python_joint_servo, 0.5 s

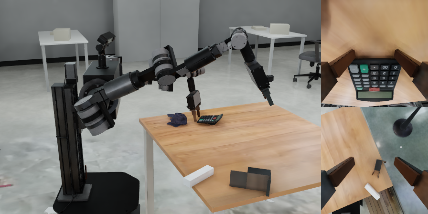R joints 26 81 -50 10 139 95 -12, 819 -599 398, 47 -3 -88, -7 -100 0, 74. L joints 4 85 -16 -67 107 -93 -37, 642 156 18, 19 -8 -98, 40 92 0, 74. Torso joints 421. Base. Head -14 36. Camera 338 -1922 851, 3 94 -34, 100 -3 0
right.servo_j([0.456, 1.412, -0.876, 0.168, 2.420, 1.661, -0.205])
right.gripper.move(0.074)
left.servo_j([0.070, 1.492, -0.271, -1.176, 1.869, -1.621, -0.643])
left.gripper.move(0.074)
torso.move(0.421)
base.move(0.000, 0.000, 0.000)
head.move(-0.244, 0.627)

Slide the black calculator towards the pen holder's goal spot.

left.servo_j([0.054, 1.548, -0.260, -1.048, 1.866, -1.592, -0.579])
head.move(-0.242, 0.626)
